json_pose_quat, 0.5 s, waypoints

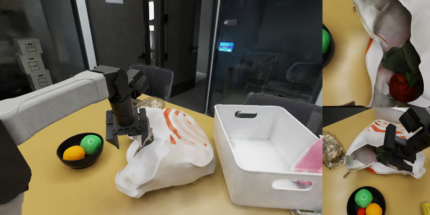R 394 14 143, 36 26 -90, 65 -76 4, 74. Camera 72 -319 510, 74 49 -46, 54 -84 -2
{"arm": {"position": [0.394, 0.014, 0.143], "rotation": [0.061, -0.911, -0.345, -0.218], "gripper": 0.074}}

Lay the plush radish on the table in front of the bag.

{"arm": {"position": [0.417, -0.066, 0.134], "rotation": [0.084, -0.899, -0.377, -0.207]}}
